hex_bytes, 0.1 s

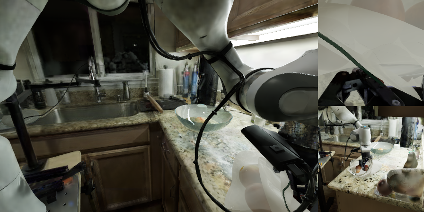R 317 326 238, 3 100 -2, 14 1 99, 68. Camera 350, 0 31 95, 100 1 0

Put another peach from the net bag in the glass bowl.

8207FE7068078178023C1
